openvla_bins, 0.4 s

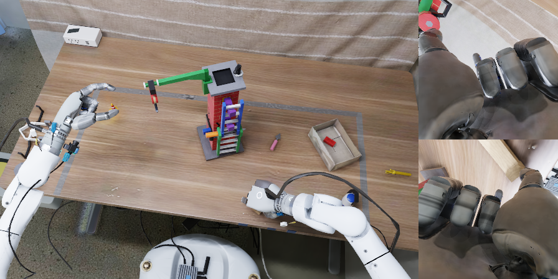R 158 210 1091, 19 22 96, 78 55 -28, 41, tips -53 -137 235, -49 -188 235, -20 -143 134, 1 -143 131, 21 -149 124. L -265 -103 958, 93 -8 35, -22 -89 40, 61, tips -72 131 220, -72 203 221, -32 149 122, -11 151 120, 9 156 112. Camera 1116, 0 -48 -88

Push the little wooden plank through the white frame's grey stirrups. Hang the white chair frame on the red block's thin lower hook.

127 128 128 128 128 128 118 128 128 128 128 128 128 128 128 128 128 128 128 128 128 128 96 133 149 123 96 149 184 127 126 128 127 130 128 128 128 128 128 128 128 128 128 128
